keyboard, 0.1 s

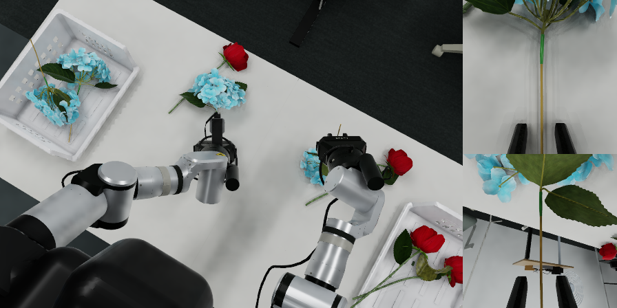R 284 1079 263, 6 75 66, -100 8 0, 32. L -48 1229 271, 0 86 51, 100 1 0, 30. Camera 1244, 0 98 20, 100 0 0

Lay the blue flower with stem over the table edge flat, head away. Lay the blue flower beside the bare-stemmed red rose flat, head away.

R> x32 L> x30
